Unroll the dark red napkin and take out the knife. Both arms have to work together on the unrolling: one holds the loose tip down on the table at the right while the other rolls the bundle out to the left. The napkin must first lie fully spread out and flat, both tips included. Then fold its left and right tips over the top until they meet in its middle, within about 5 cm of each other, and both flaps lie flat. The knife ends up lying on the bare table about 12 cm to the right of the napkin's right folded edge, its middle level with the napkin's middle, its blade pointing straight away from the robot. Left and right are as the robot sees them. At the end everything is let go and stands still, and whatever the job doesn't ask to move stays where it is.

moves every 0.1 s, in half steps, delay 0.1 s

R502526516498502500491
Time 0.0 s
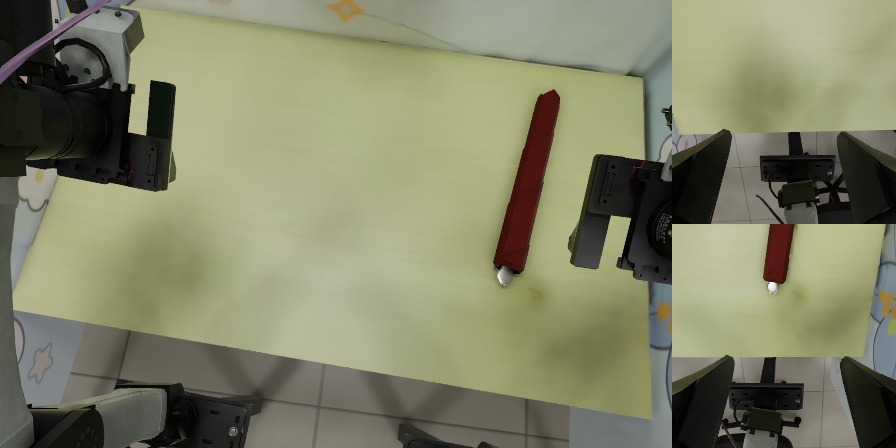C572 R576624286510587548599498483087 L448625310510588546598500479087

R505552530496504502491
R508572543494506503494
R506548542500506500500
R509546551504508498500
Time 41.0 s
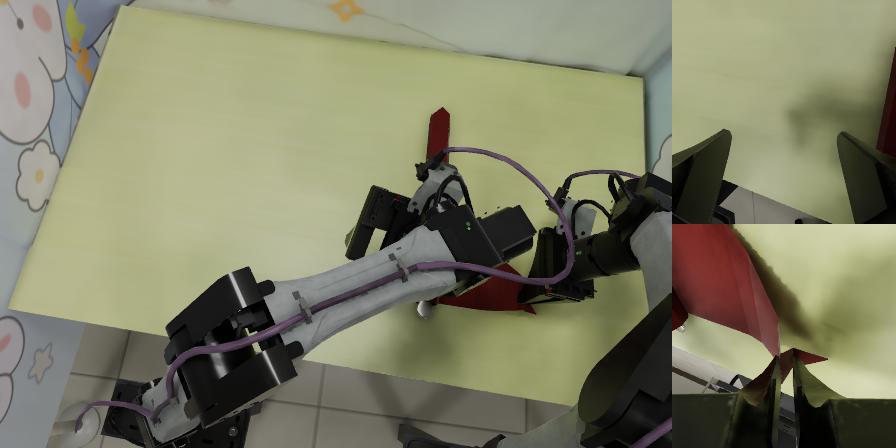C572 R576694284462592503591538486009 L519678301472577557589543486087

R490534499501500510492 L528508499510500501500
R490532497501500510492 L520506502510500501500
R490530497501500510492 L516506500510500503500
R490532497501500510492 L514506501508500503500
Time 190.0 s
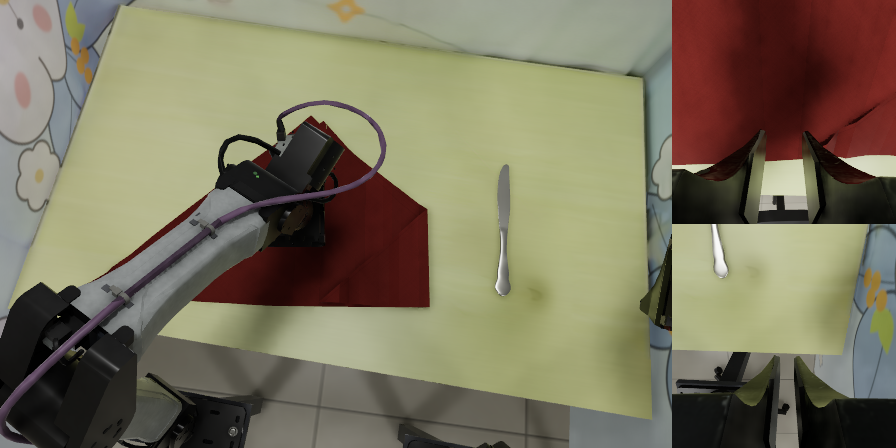C572 R597648274506592539599500486012 L489685306508595529600492496029

L434480483504508498500
L436482482504510498500
L431484479502510500500
L415486479502508500500
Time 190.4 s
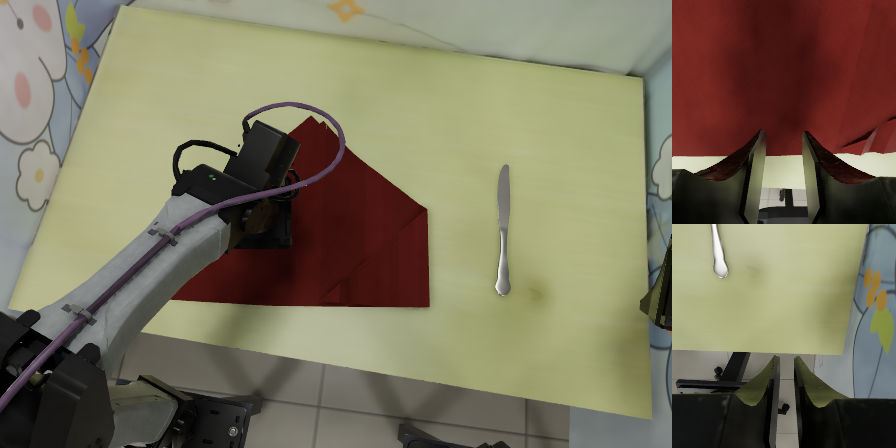C572 R597648274506592539599500486012 L477685305506596528600495497029

L434484481502508500500
L435486478502510500500
L433488477502512500500
L421490474502510500500
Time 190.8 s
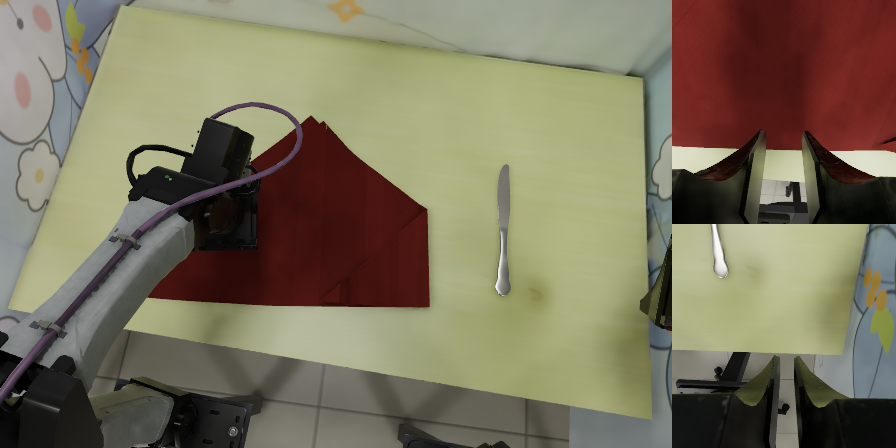C572 R597648274506592539599500486012 L465684304503596526600498498029

L435488478504510500500
L439488478504512500500
L435490478504512502500
L421492476502510502500
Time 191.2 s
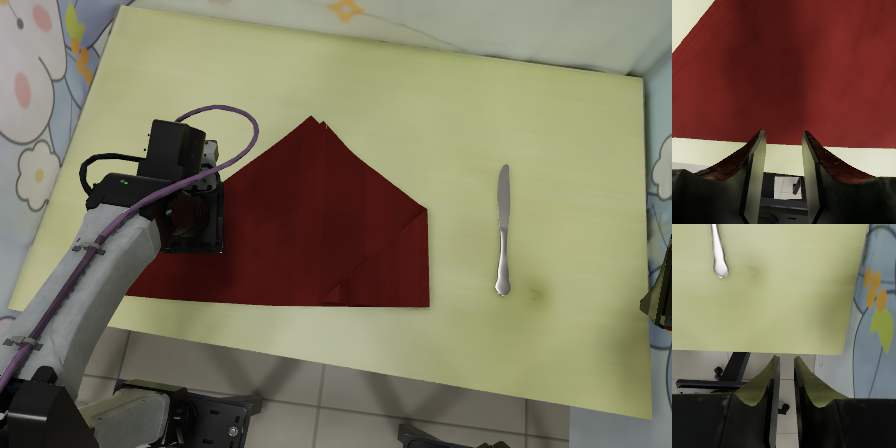C572 R597648274506592539599500486012 L453684303500597525600500499029

L439490478504510502500
L442490480504512502500
L439492478504514502500
L425492477504512502500
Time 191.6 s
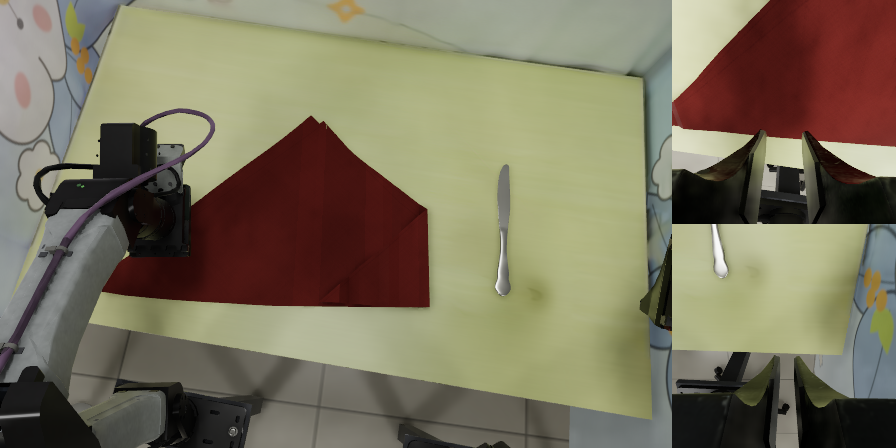C572 R597648274506592539599500486012 L441684301497597524600503500029

L442492480504512502500
L446496481504514502500
L442502482506514499500
L436506482506512499500
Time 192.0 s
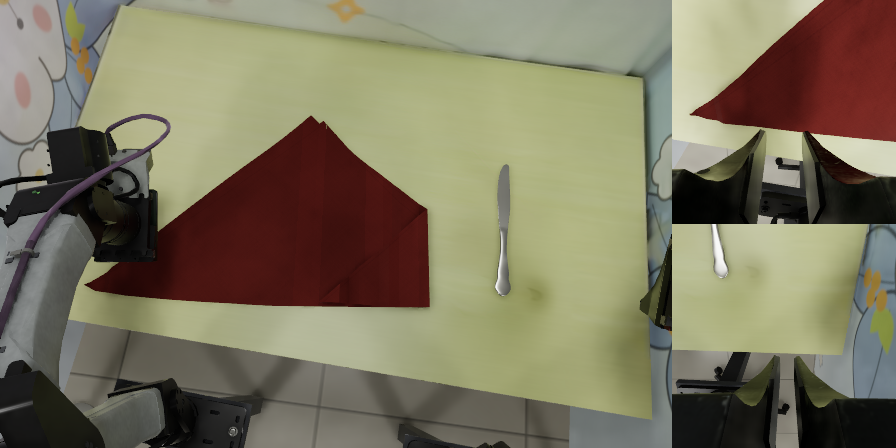C572 R597648274506592539599500486012 L428684299495597523600505500029

L432516483506510499500
L444526486504514498500
L451530491506514497500
L470520501508514497500
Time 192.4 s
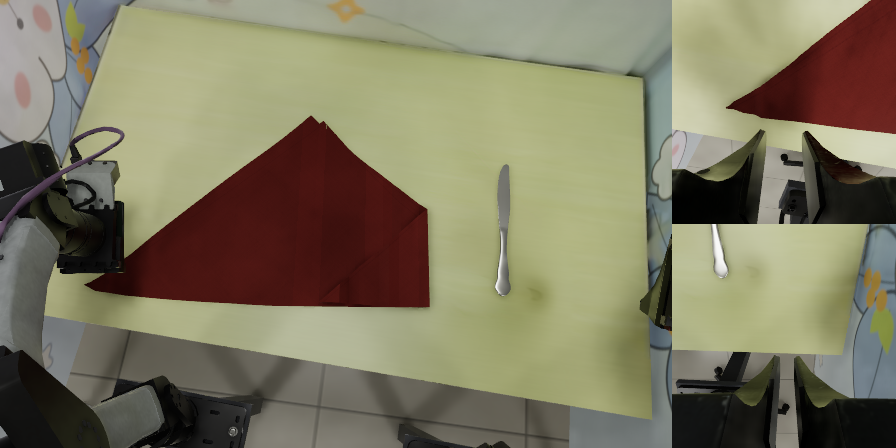C572 R597648274506592539599500486012 L417687295495598520600505501029

L476514504512514499500
L479510508512512499500
L476512504512510499500
L480512504510508499500
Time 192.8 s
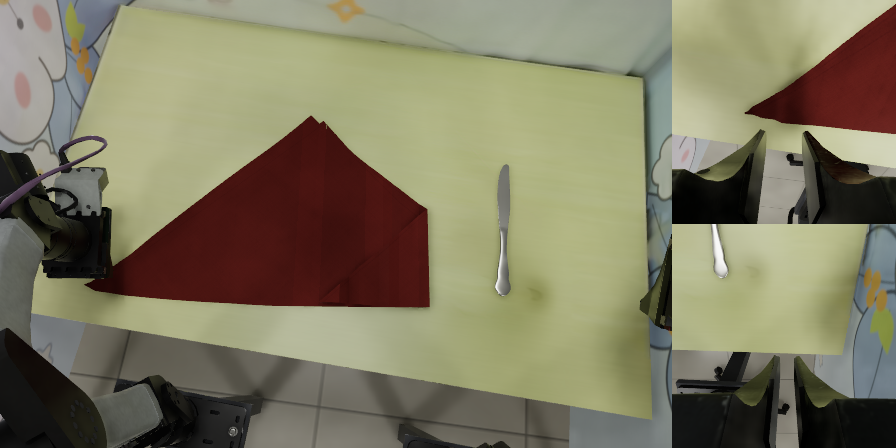C572 R597648274506592539599500486012 L411689294495598520600505499029

L484510506512508499500
L488508505512508499500
L488508505510508499500
L490508503510506499500
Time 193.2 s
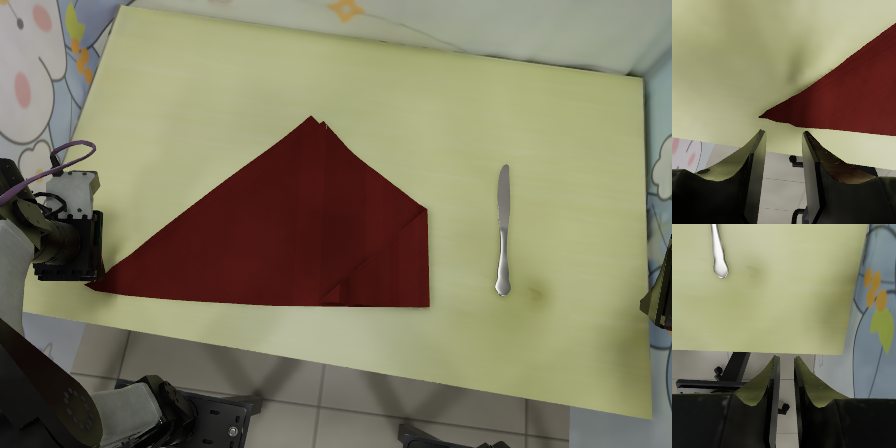C572 R597648274506592539599500486012 L408691294496598520600505498029

L490508503510506499500
L494504505510506499500
L501502506510506499500
L505502508510506499500
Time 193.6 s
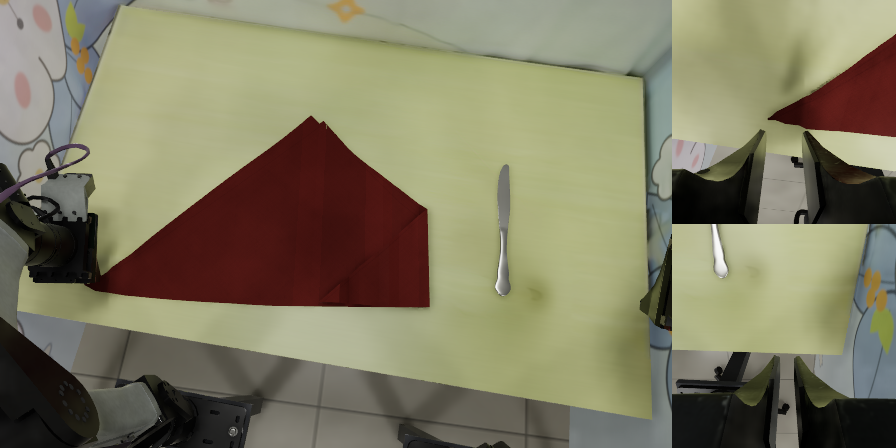C572 R597648274506592539599500486012 L406692294496598520600505498029

L505500508510506499500
L505500508510506499500
L505500506510506497500
L504498504508504499500
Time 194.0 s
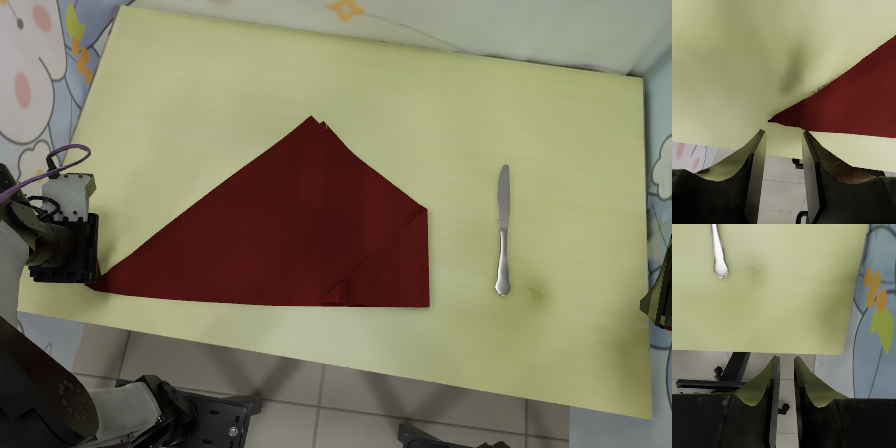C572 R597648274506592539599500486012 L406692294496598521600505496029

L502496504508502499500
L501492506506502501500
L498490504
L496490504
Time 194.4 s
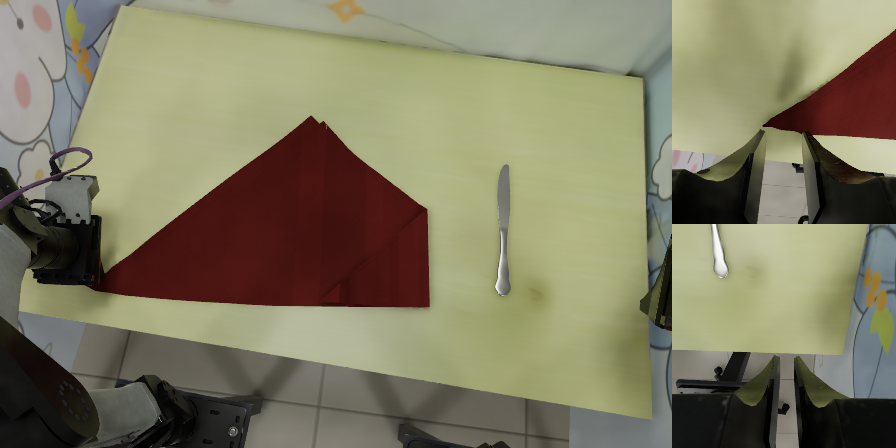C572 R597648274506592539599500486012 L407693294498597523600503495029

L498494502
hold
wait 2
L493508495499498492500
L487516491499498486500
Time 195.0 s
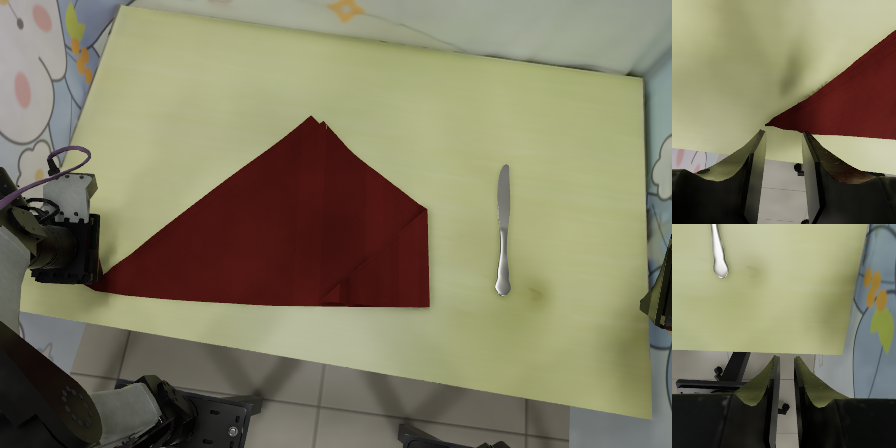C572 R597648274506592539599500486012 L406692295497597525600504495029

L485522491498500482500
L491524495496502480500
L498522502496504480500
L497518508498504482500
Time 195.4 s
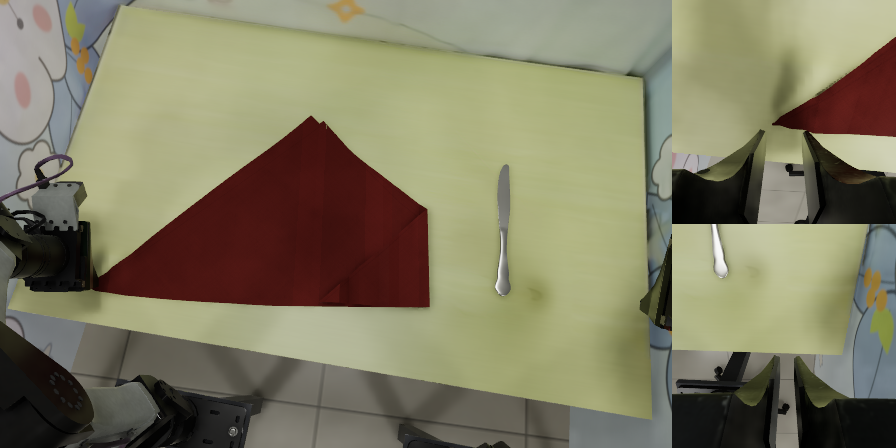C572 R597648274506592539599500486012 L404695292503597525600497497029

L499518508498504482500
L503518506499504486500
L506516503497504490500
L506510503497502492500
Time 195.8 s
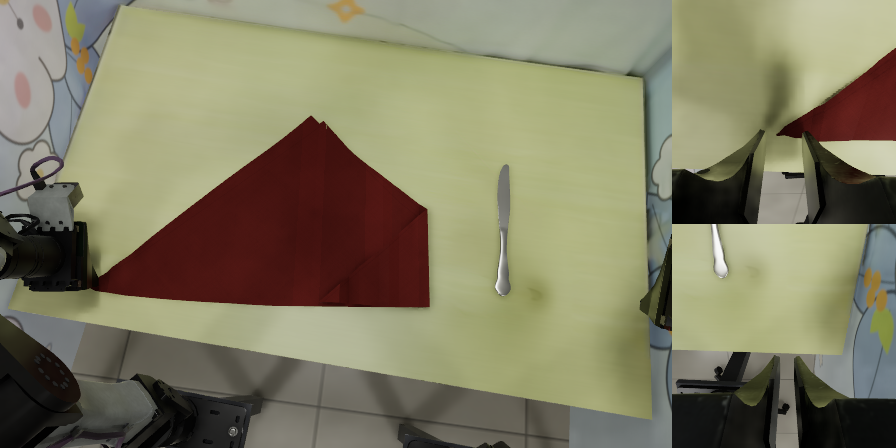C572 R597648274506592539599500486012 L403697293509596526600492497029

L504510504497502494500
L504510502497502494500
L504510502497502494500
L504510502495502494500
L504510500495502494500
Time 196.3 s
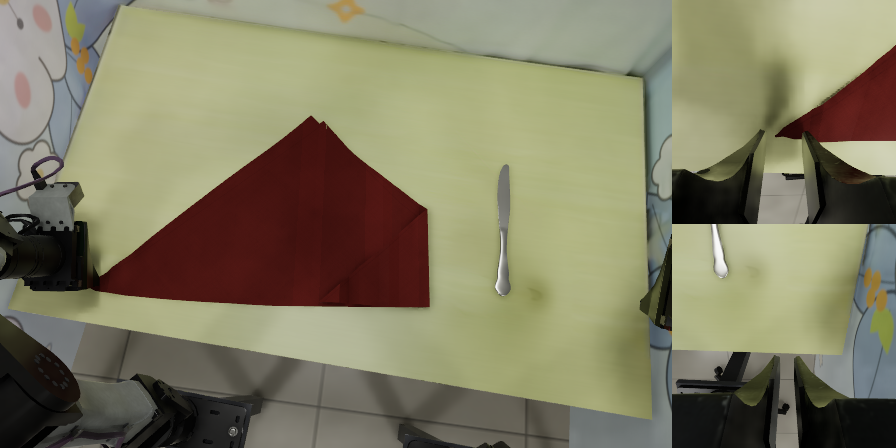C572 R597648274506592539599500486012 L403697293509596526600491496029

L502508502
hold
hold
hold
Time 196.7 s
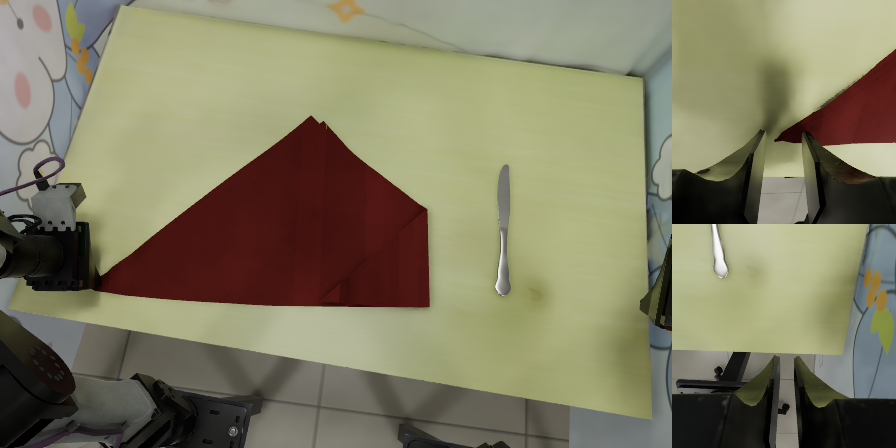C572 R597648274506592539599500486011 L404698293511596525599490496029

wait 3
L508498497500500496500
L514498495
L517496492499500492500
L517496492499500488500
